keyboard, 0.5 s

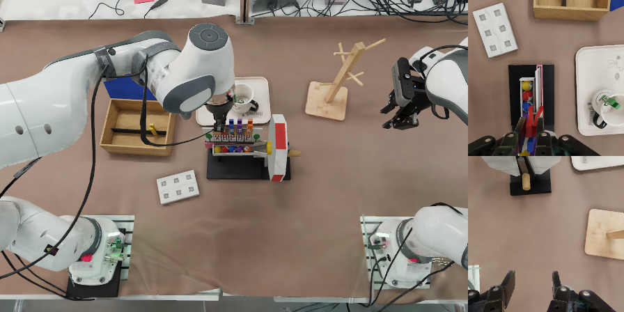R 437 741 370, -22 97 -5, 8 7 99, 45. L -45 751 365, 1 100 -1, 2 1 100, 14. Camera 1046, -1 95 32, 100 1 0

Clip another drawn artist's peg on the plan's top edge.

R> x1 L> d1 f8 w2 k1 x14
